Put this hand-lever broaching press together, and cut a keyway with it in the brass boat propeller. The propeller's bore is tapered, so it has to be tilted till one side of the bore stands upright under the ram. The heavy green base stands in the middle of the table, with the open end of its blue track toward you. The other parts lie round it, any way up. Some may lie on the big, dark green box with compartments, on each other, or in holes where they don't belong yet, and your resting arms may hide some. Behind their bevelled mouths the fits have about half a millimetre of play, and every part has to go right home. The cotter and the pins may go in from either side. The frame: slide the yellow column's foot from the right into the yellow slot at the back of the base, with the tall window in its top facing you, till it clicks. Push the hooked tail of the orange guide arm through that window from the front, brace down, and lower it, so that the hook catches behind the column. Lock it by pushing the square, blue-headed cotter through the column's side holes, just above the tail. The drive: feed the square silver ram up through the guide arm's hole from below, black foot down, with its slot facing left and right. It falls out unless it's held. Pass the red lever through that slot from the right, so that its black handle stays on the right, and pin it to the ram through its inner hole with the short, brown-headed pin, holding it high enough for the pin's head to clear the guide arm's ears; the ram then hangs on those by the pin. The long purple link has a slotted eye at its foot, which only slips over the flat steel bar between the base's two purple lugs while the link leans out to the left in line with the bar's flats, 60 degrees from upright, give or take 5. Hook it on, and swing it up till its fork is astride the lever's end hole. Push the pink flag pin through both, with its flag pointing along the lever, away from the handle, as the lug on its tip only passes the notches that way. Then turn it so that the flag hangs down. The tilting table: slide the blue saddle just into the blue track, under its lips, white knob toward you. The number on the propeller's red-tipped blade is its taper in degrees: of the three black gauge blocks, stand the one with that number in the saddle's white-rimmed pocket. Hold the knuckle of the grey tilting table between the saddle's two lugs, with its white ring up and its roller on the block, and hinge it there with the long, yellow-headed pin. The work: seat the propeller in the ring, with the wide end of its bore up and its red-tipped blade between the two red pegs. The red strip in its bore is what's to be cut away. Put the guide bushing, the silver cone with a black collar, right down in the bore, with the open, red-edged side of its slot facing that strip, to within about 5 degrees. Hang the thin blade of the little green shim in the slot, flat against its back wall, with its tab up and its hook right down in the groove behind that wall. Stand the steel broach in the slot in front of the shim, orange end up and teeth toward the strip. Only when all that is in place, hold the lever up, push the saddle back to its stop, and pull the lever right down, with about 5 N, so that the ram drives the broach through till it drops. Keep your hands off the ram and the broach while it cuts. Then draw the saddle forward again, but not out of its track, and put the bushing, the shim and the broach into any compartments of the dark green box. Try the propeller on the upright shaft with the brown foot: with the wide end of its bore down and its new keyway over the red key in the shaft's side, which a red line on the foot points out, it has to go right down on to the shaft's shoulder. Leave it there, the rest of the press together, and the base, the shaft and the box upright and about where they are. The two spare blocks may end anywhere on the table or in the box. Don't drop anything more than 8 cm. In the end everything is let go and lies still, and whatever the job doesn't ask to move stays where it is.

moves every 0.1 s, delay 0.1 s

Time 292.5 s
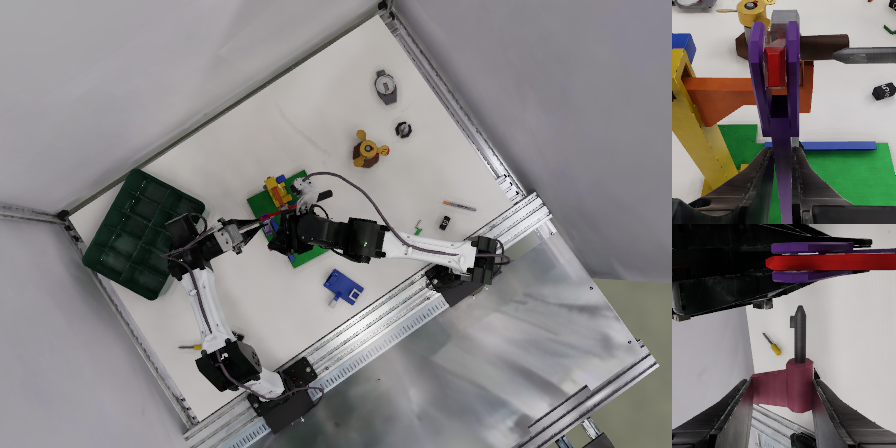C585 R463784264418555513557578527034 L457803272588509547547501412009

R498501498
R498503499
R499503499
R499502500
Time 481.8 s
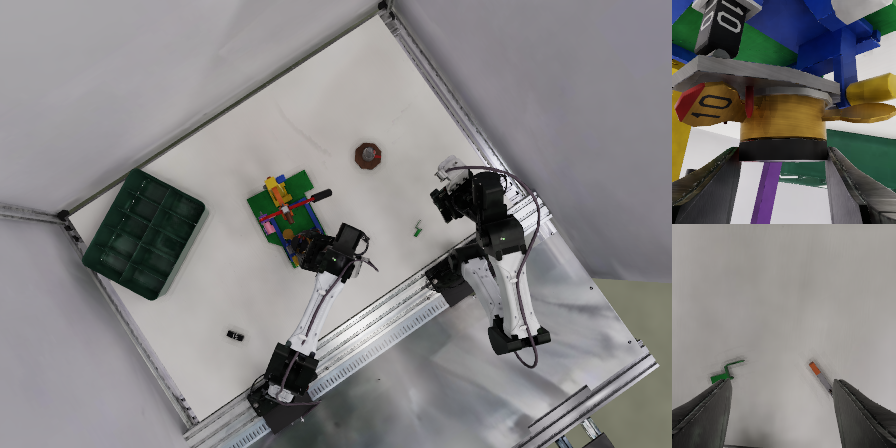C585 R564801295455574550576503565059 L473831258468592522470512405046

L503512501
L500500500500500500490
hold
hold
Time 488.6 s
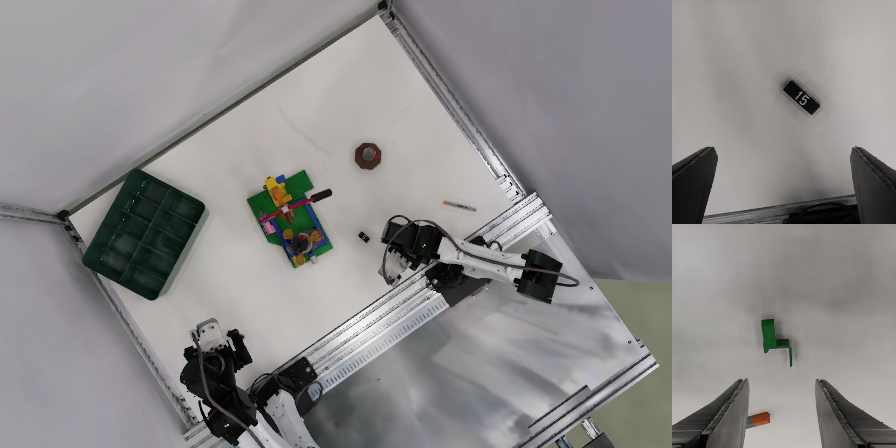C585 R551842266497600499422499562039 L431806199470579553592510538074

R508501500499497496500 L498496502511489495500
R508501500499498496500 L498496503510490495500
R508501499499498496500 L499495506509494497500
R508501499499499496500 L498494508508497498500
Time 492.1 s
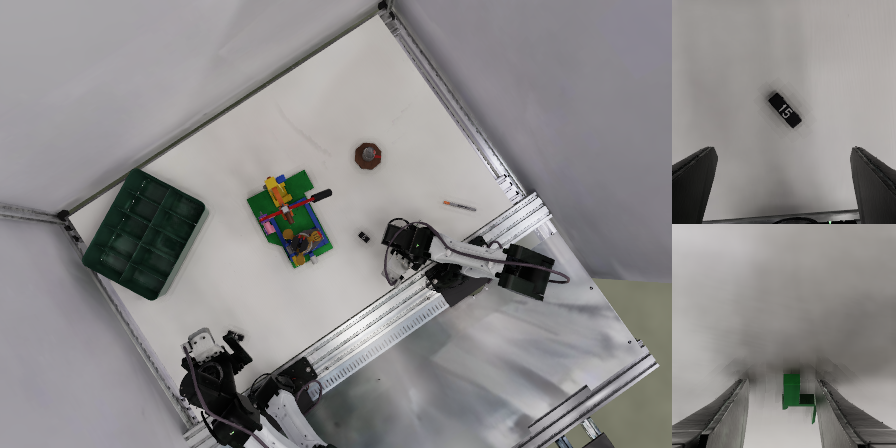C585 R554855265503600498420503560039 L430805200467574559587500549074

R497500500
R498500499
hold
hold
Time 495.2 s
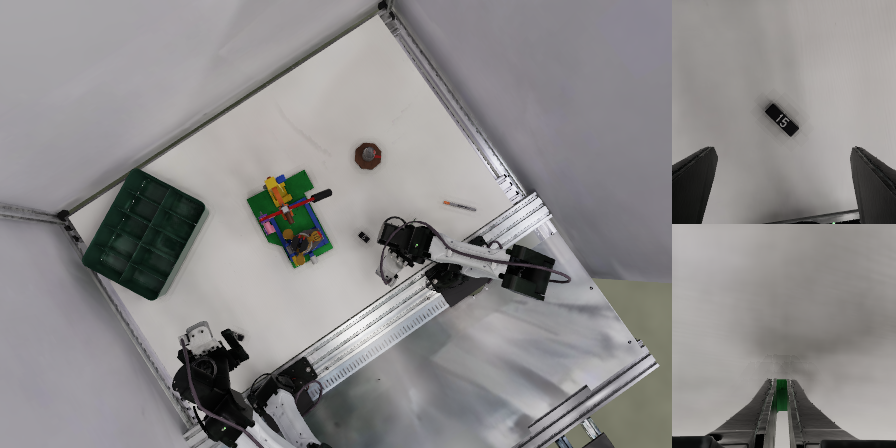C585 R548849267495600501420496560008 L430802204475575561592498540074

R479484516512508505493 L518491526504522492500
R472488521515510507493 L519491525504521492500
R475493519513509507493 L518493519504517493500
R467491521515510511493 L518494520504517493500
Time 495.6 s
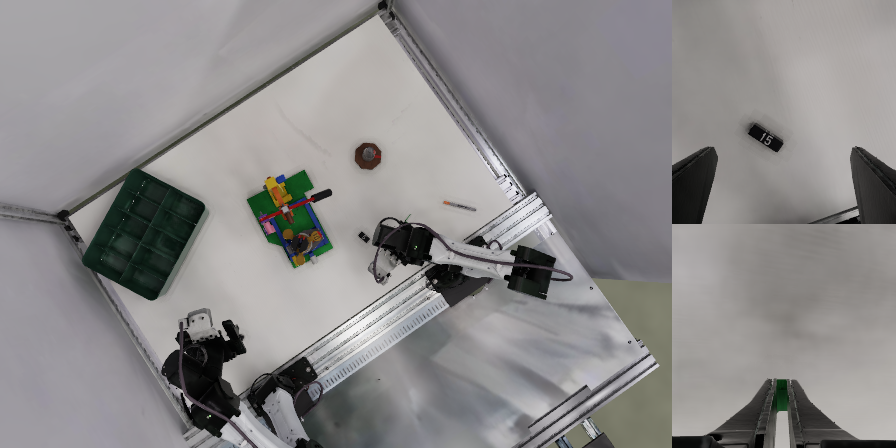C585 R542844270490599509424486564008 L432799211490575565597493524074

R462488522516510513493 L519493521504518493500
R466489519514509512493 L517494518504515493500
R461487519514510515493 L518493520505516493500
R459484519515512517493 L519493520505517492500
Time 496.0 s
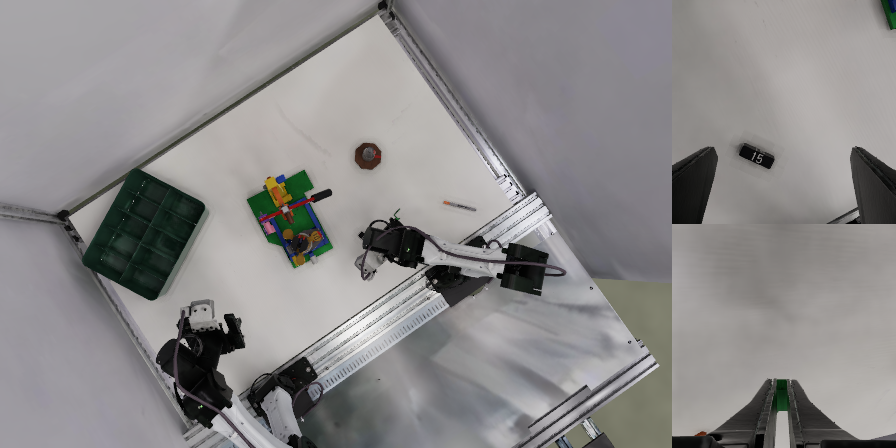C585 R533841274482596522431472567008 L434797216501574567599489511074

R466487516512510514493 L518493517504515493500
R461484516513511517493 L518493520505516492500
R460481516513512519493 L520493520505517491500
R454478515514514522493 L522491524506520490500
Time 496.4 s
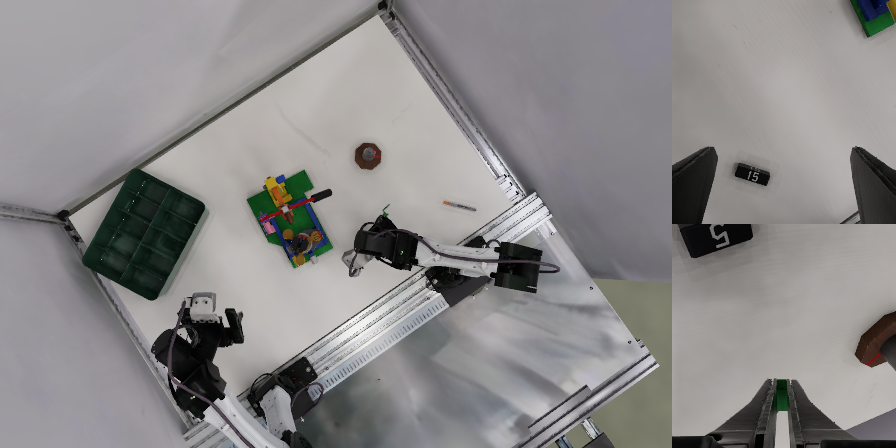C585 R524838277474591532441458569008 L435796220511572569599485499074

R450475515514515525493 L523490527507521489500
R450473514513516527493 L525490527507521489500
R452471512512516528493 L526490526508521488500
R453470510511517529493 L526489526508521488500
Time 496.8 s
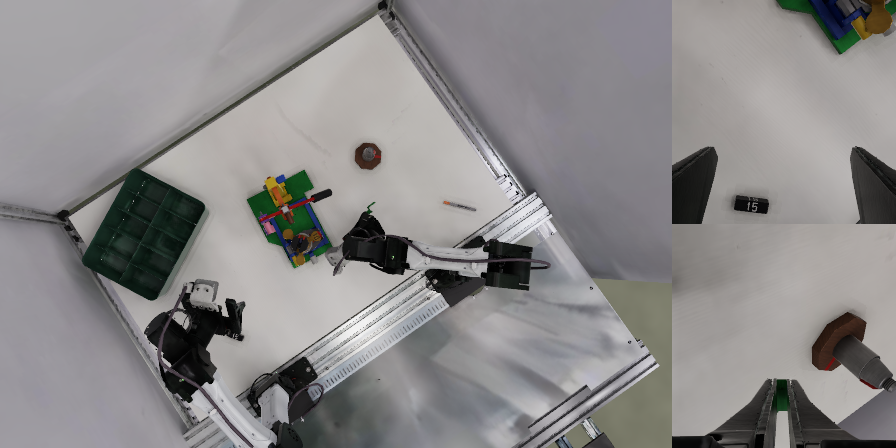C585 R512833279462581544457442569008 L438794228527568569596479483074

R454469508510517530493 L526489526508520487500
R456469506509517531493 L527490525509520486500
R458468505509517531493 L528489525509520486500
R460467503507517532493 L528489524509520486500
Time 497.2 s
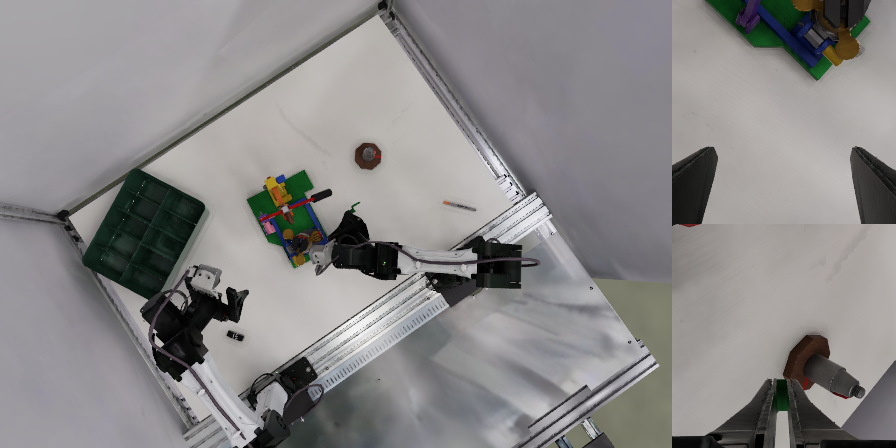C585 R501827280451568555480430568008 L441792236542561567590474466074

R462467502506517532493 L528488525510519485500
R465467500504517533493 L529489525510519485500
R467467499504517533493 L529489524510518484500
R469468497503517533493 L529488524510518483500
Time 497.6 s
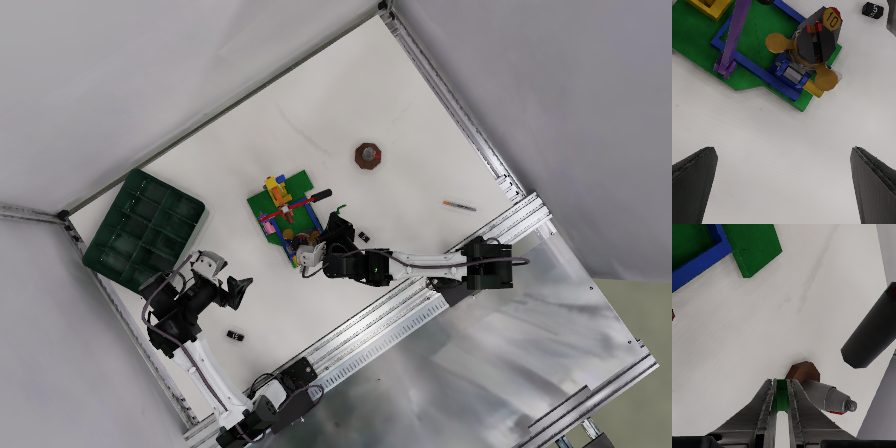C585 R491820278443553563505426567008 L444790244557552563582471450074

R470468496502517534493 L529488524510518483500
R473469494500516534493 L529489524511517482500
R475469493499516534493 L529489523511516482500
R477469493498516534493 L525490514508512484500
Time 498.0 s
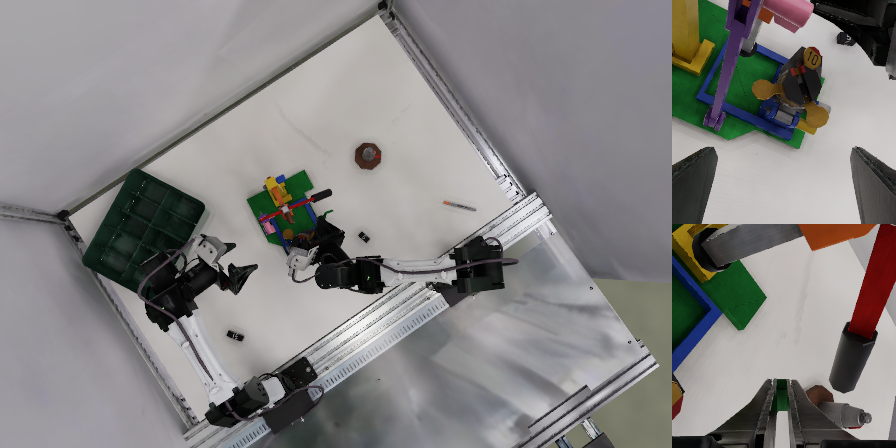C585 R483814275439538570530430564008 L448789253571541558570469436074

R478470492498516534493 L520489506505508487500
R482473491497515534493 L516489499503505490500
R484475490496515534493 L514489497502504491500
R487476489495515534493 L513490497501504492500
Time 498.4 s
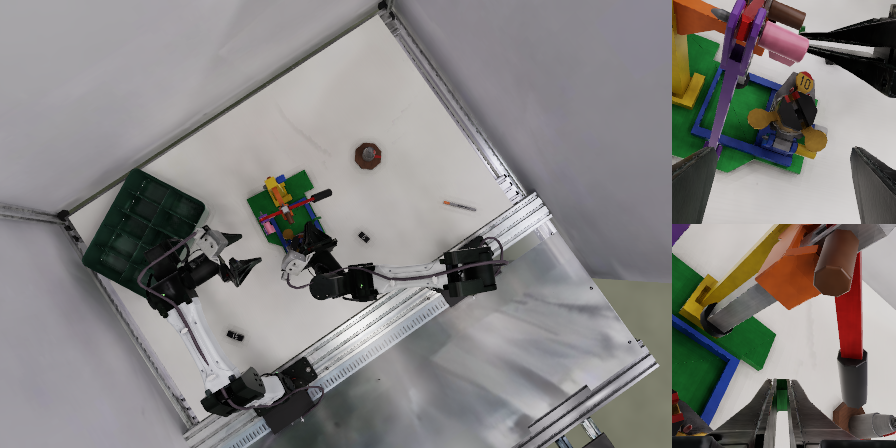C585 R477808272439524575553442562008 L450789256576534556565469430074

R487475489494515534493 L513491497500503492500
R489477488493514534493 L511493497500503493500
R491479487492514533493 L508497498499502494500
R493481486492514533493 L505499498499501496500
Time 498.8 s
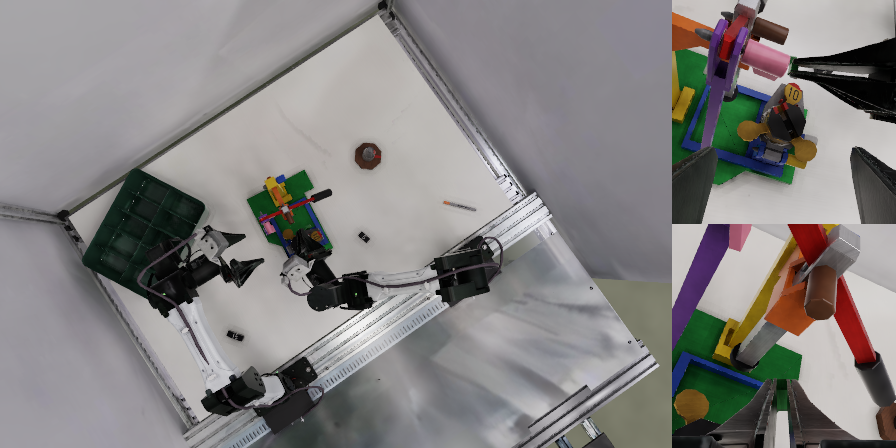C585 R474803267441512580571461559008 L452787256579529554561467428074

R494483486491514532493 L501501500
R496487486491513531493
R497491487491512529493 L499502500
R501502492493510522493 L499503500
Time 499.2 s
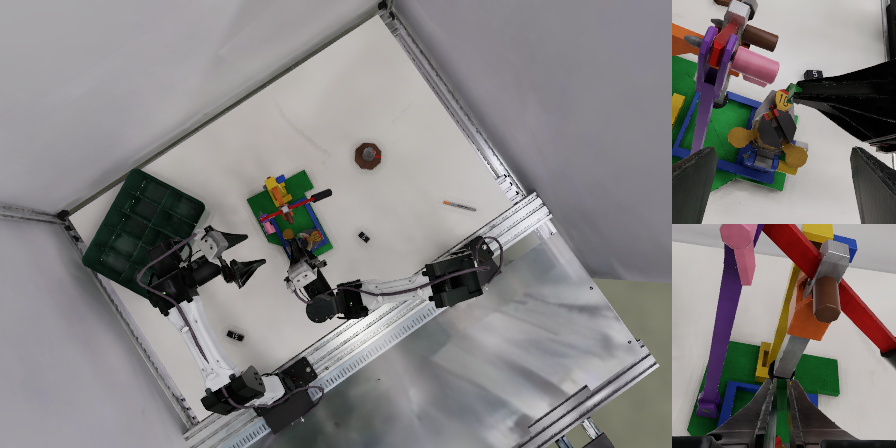C585 R471799262446504584583486554008 L453786256580527554560465428074

R504510496495508516493 L499502500
R506515499497507510493 L499502500
R507516501498506507493 L499502500
R507519501499504503493 L499502500
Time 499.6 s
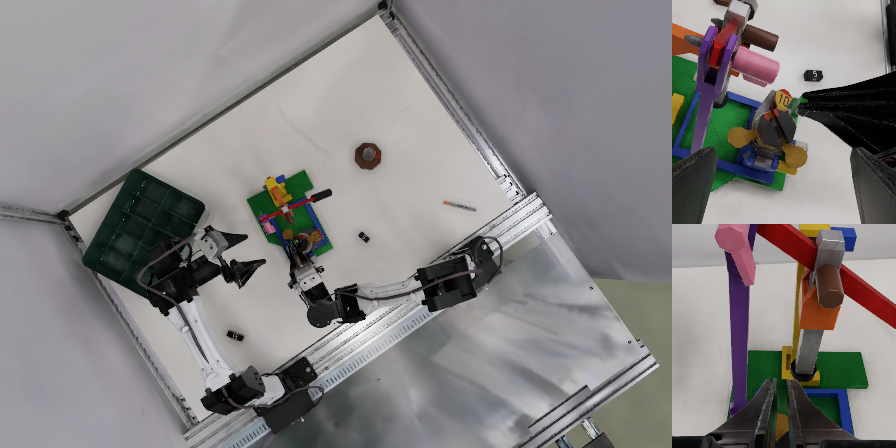C585 R471800260450500587587501550008 L453786256580527553560465428074

R507521501500503501493 L499502500
R507520501 L500502500
R507521501 L499502500
R507520501501503498493 L500502500
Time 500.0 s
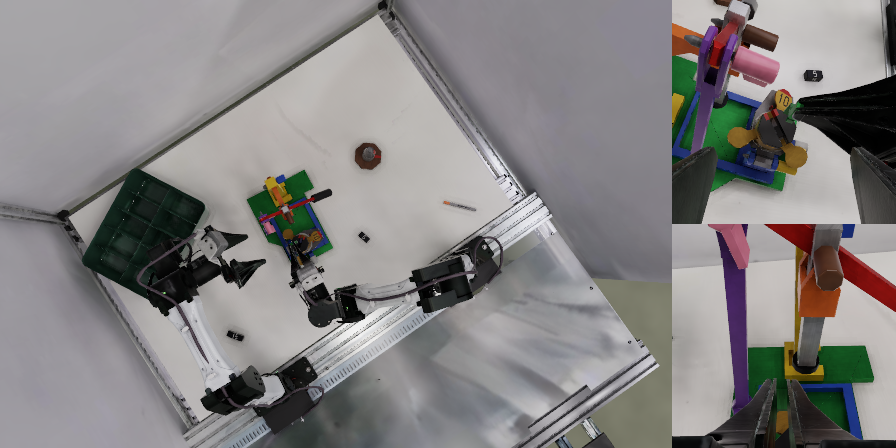C585 R471803260451500587587504549008 L453786256580527553560465428074

R507520501501502498493 L500502499
R507517501501502497493 L500502499
R507515501501502498493
R507512501501502498493
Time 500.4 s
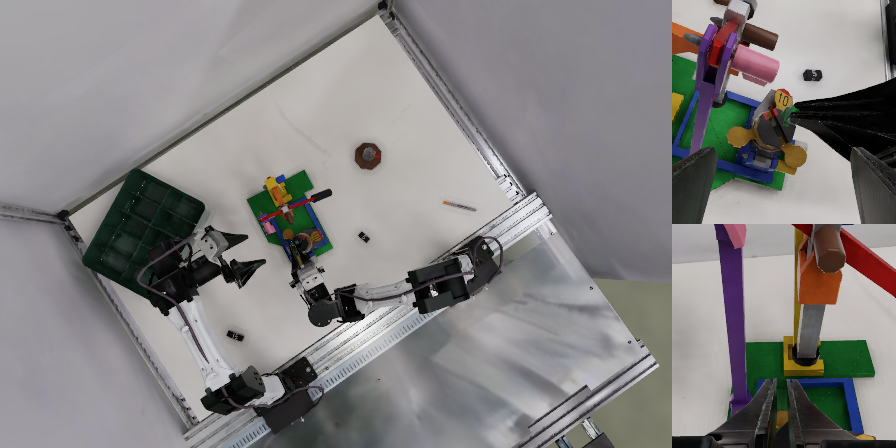C585 R471805260452500587587503548008 L453786256580527553560465428074

R507511501
R507511501501502498493
R507512502501502497493
R506510501501502498493
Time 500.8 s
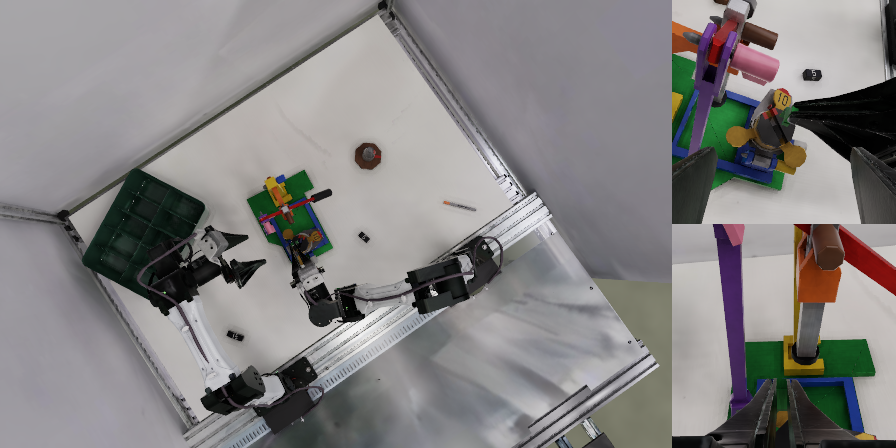C585 R472806260452500588588504548008 L453786256580527553560464428074

R504507501
R502502501
hold
hold
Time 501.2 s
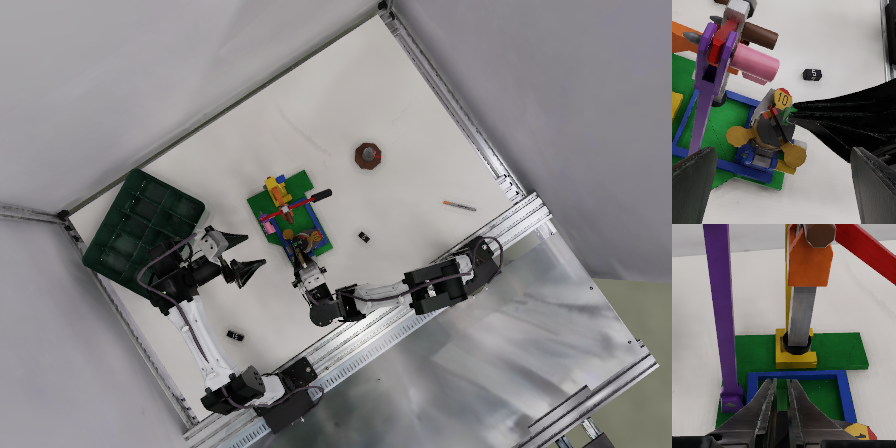C585 R473809260453500588588503547008 L453787256580527553560464428074

hold
hold
R499497500500499499493 L500491488497494502500
R499494499500498499493 L501483476494488503500
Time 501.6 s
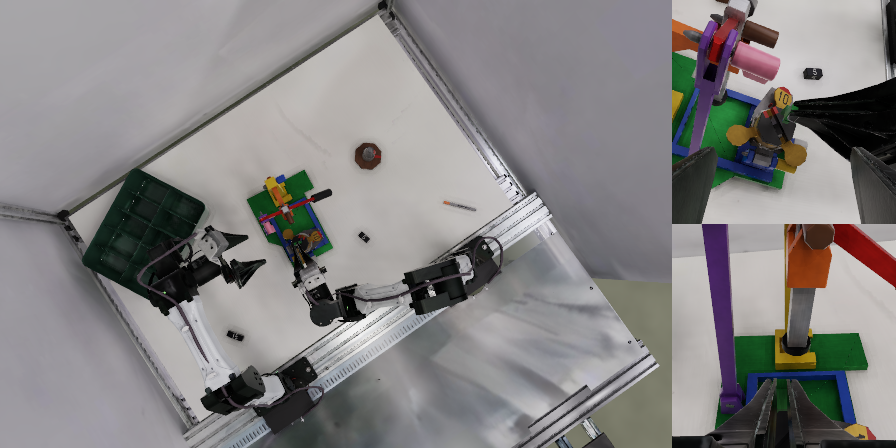C585 R473808260453500588588502547008 L453787255580528553560464429074

R498493499 L501478473495487504500
R499487498500497499493 L501467470498483506500
R500480498499497500493 L498466470499479506500
R500479497499497501493 L496481479497482503500
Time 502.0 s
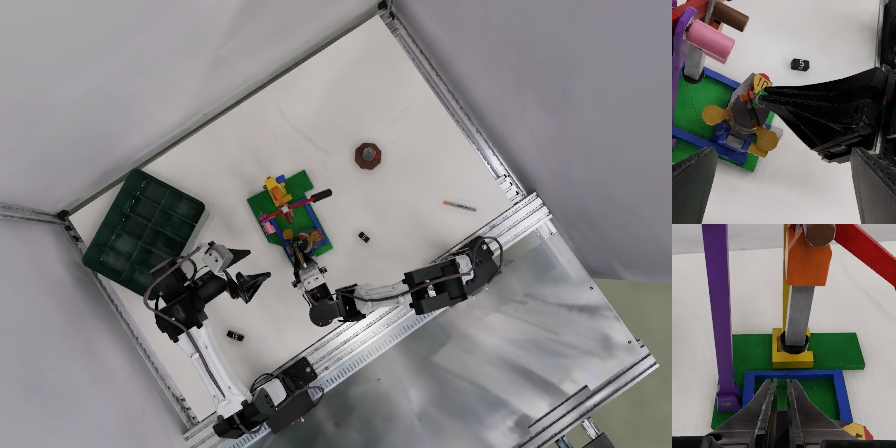C585 R473809260453500588588500547008 L457782246573534559568461438074

R506474491497494505493 L495483482498480502500
R512472485494492509493 L494485485499478501500
R521474479491489512493 L495494488498476501500
R527477477489487513493 L496494493500475503500
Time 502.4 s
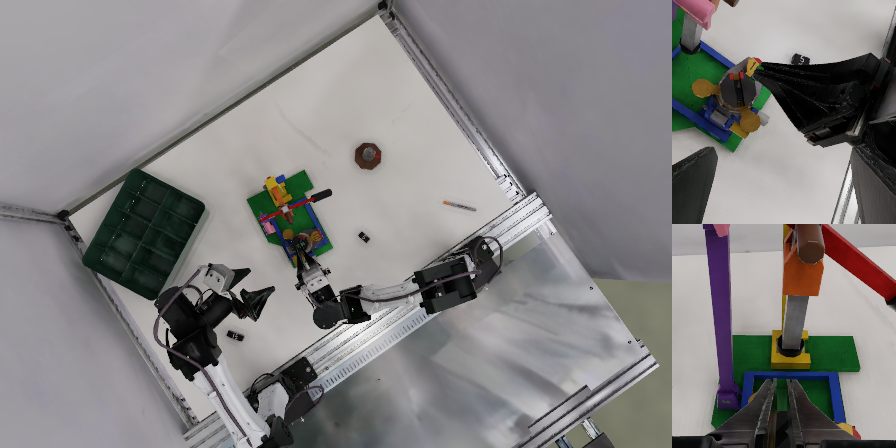C585 R476804258450501587587501550008 L459778238562538569578458453074

R531484478488487513493 L494502507500476506500
R532491479487487513493 L491513518499477507500
R530497482488488511493 L489524530497479509500
R528501484488489510493 L486528537497480511500
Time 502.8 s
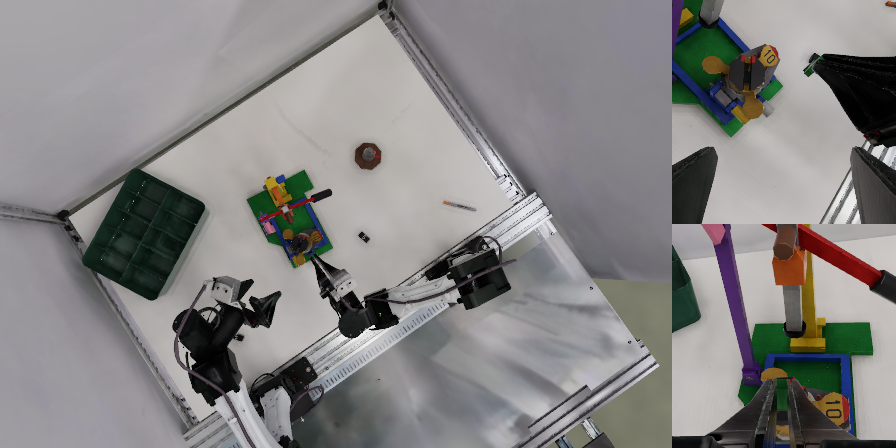C585 R487799252440502580579516559008 L461782236546544577587459472074

R522501488489491508493 L485523538500482512500
R521503489489492507493 L487522540502482513500
R521505490489492507493 L488524541504481514500
R523508490489492506493 L491525542504481514500
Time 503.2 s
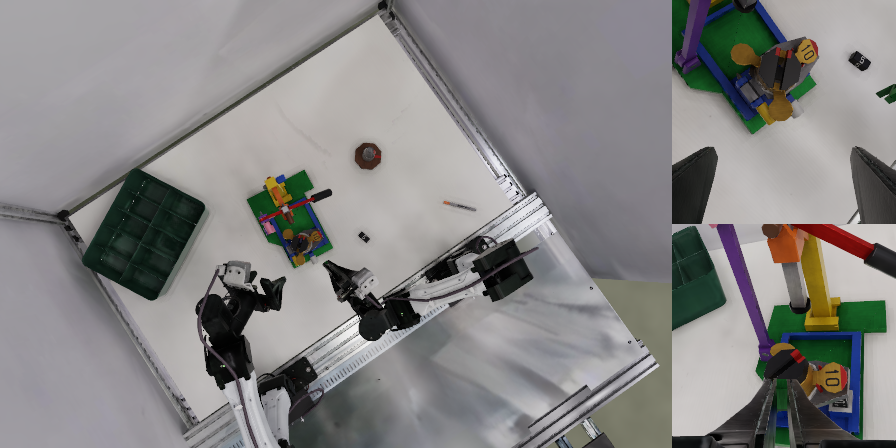C585 R495799249433504575572528563008 L462794243533554578593465485074

R526510491488491506493 L494524542507479514500
R526511491487491507493 L495521543510477514500
R524511493488492506493 L496514539512478513500
R526515493487493507493 L499511537515476512500
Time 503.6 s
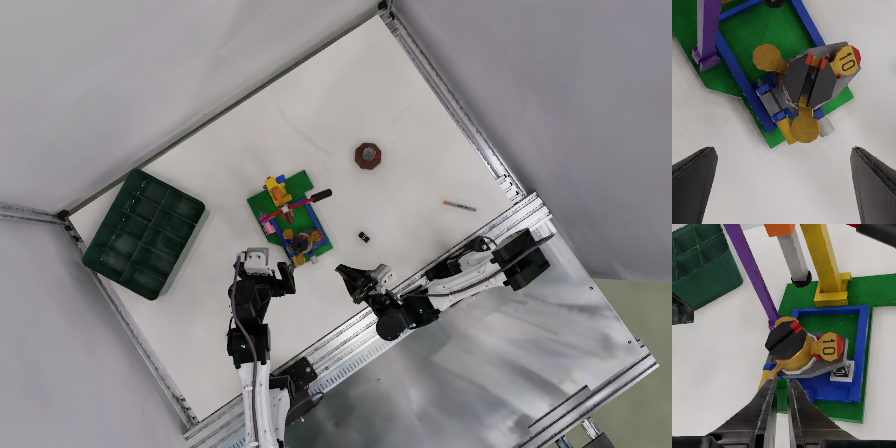C585 R503801248427507568565538565008 L466808250517560578597476498074

R527519494487494507493 L502508536519473512500
R521517495489495505493 L500500530518477509500
R512511498492497503493 L502498525520476507500
R503505499495499502493 L502492523523474505500
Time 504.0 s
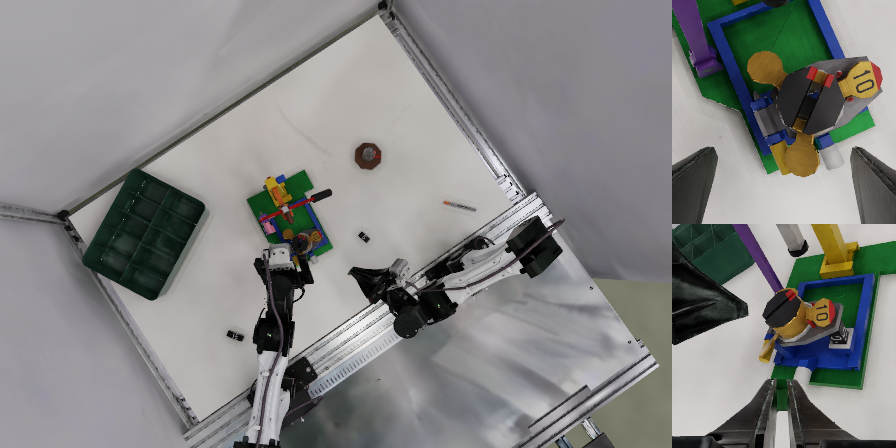C585 R511805246423508563559548565008 L472818254499558581599488510074

R501505499 L500489519522477503500
R501504499 L505490513522479502500
R501503499 L500485510523478500500
R501502499 L501485507523479500500
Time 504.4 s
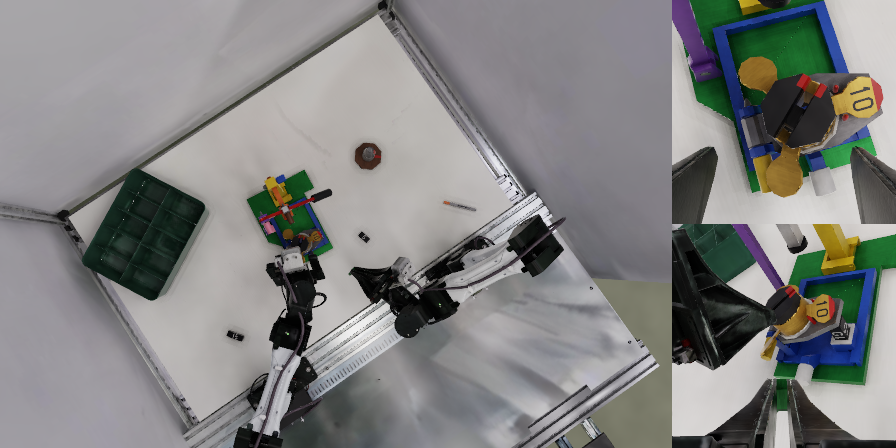C585 R511806246423509563558551564008 L475823256484549586597492523074

L501484507519483499500
L497482507518484498500
L496481505517485497500
L498484502516487497500
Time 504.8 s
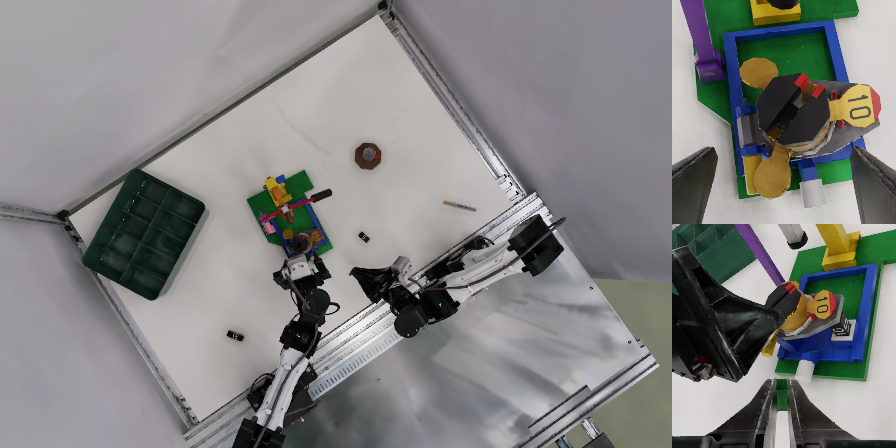C585 R511806246423510562558551563008 L477824255474539588594491532074

L500487501515488497500
L499487501514489497500
L499487501514489497500
L499487500514489497500
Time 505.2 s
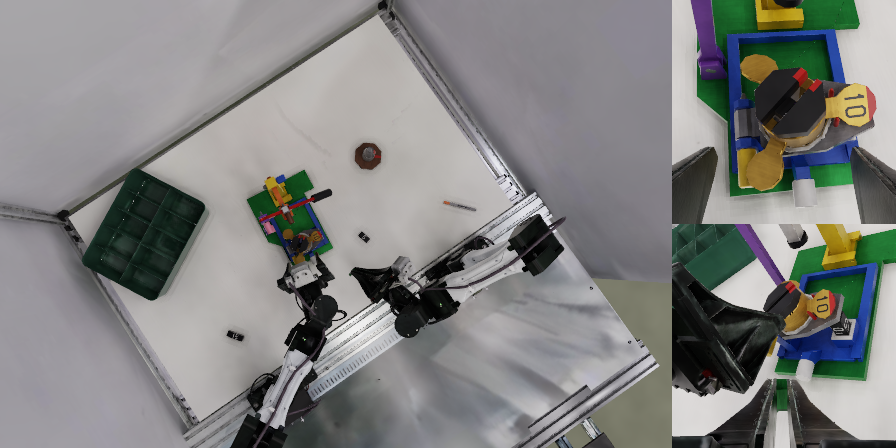C585 R511806246422510562558551564008 L478824254469533589592488537074

L498487502512490497500
L496486504510492497500
L495486506509493497500
L495486506508494497500
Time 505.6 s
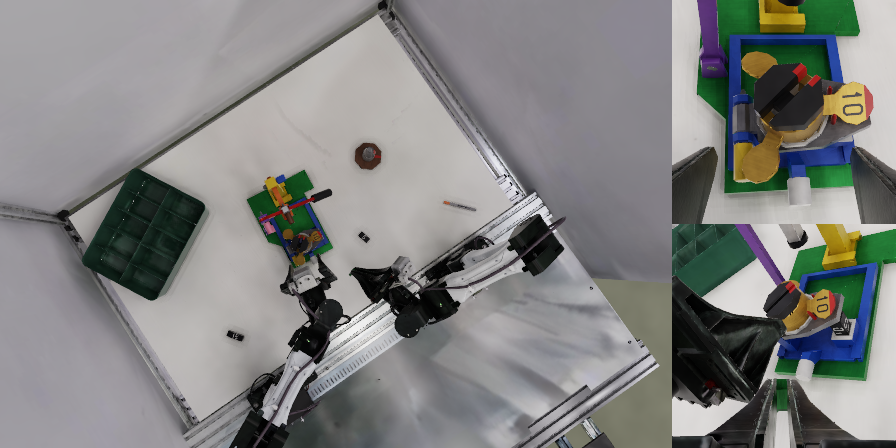C585 R511806246422510562558551564008 L479824253465529589591486540074

L495487505508495498500
L496488505507495498500
L496490504506496498500
L498493503504497499500
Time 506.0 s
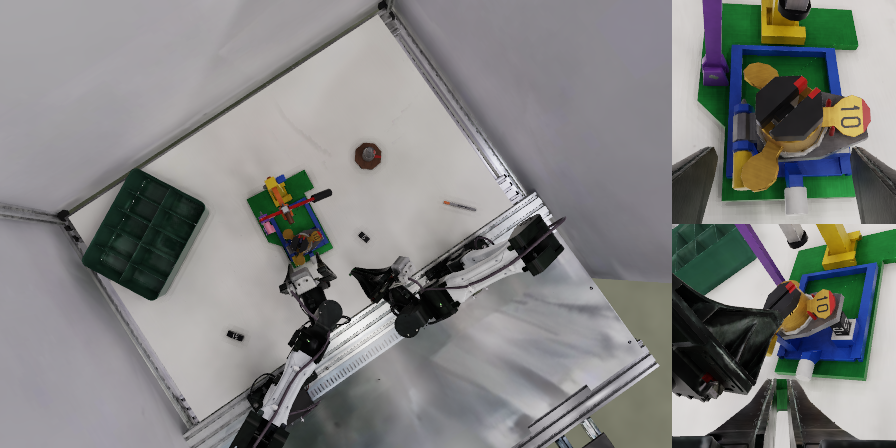C585 R511806246422510562558551564008 L478822254463526589589484542074

L499496502
L500498501
hold
hold
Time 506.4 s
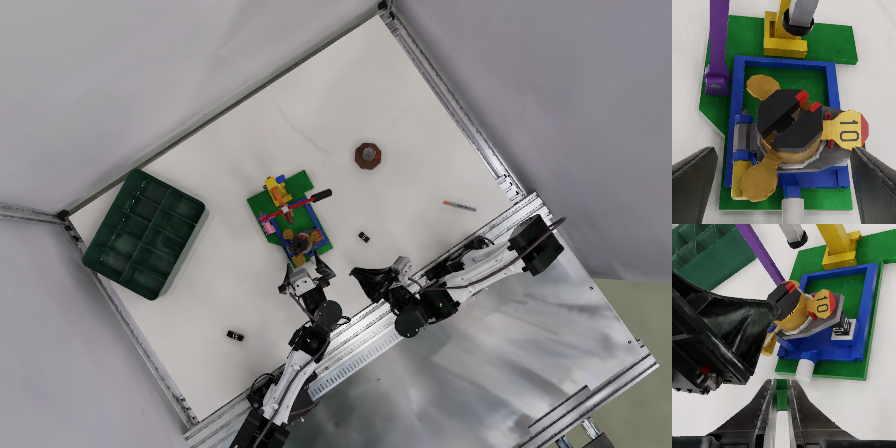C585 R511806246422510562558551564008 L478821254461523589588482543074

hold
L501495504500501500500
L502488508501502499500
L499495517
L499500523
L498503522
L500505519
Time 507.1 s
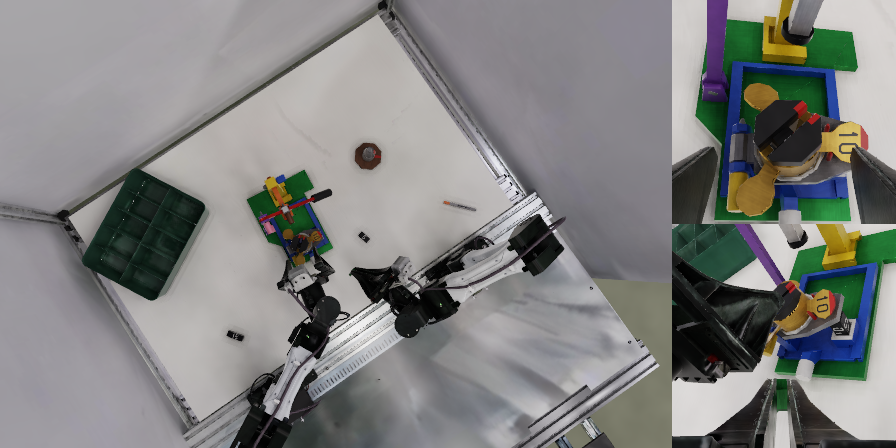C585 R511806246422510562558551564008 L476822257460524589588481544074

L503500517503503499500
L503500516503503499500
L502499513502502500500
L502498511502502500500
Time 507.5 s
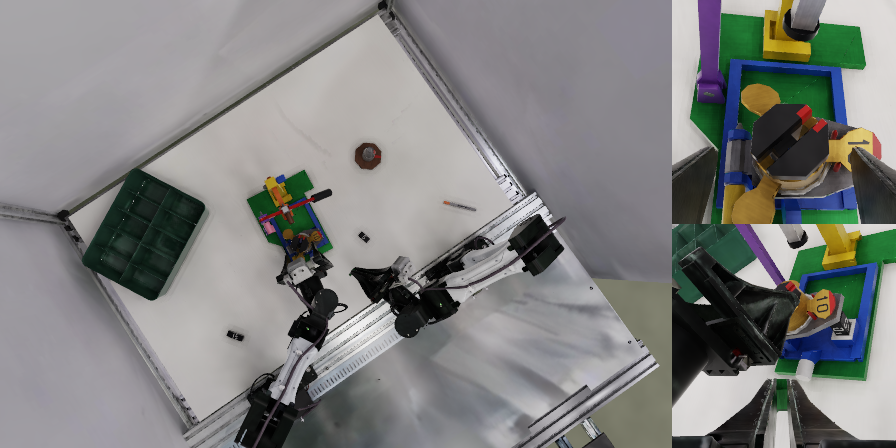C585 R511806246422510562558551564008 L476826260460525588588482545074

L501498510502502500500
L501500510
L500502510
L500502509
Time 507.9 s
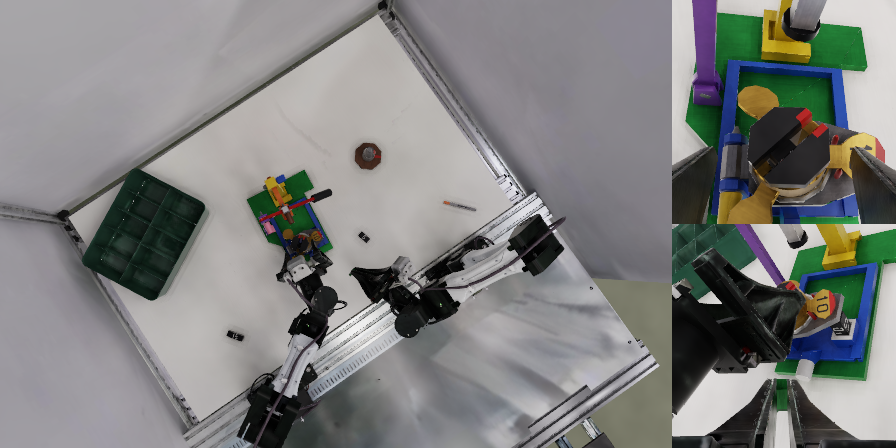C585 R511806246422510562558551564008 L475827262460524588587481545074

L500501508
L501499506
L501498505
L502498504
